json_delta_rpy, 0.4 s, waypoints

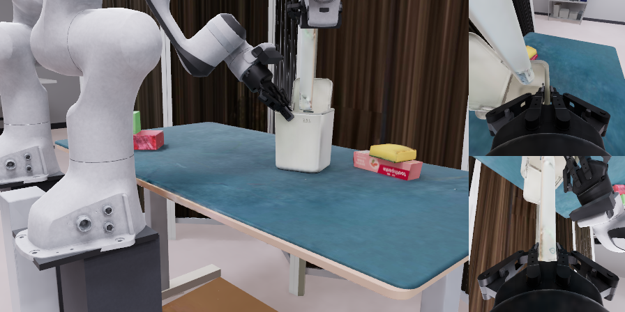R 617 -157 402, 57 74 -35, -79 61 0, 36. L 565 -141 160, 27 -65 -71, -92 -38 0, 11. Camera -300 -1021 324, 60 77 -22, 79 -61 0

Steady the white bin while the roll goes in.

{"right": {"position": {"x": 5.4, "y": -0.5, "z": -106.9}, "rotation": {"roll": 0.1, "pitch": -0.6, "yaw": 0.8}, "grip": 0.00}, "left": {"rotation": {"roll": 0.0, "pitch": 0.1, "yaw": 0.0}, "grip": 0.00}}
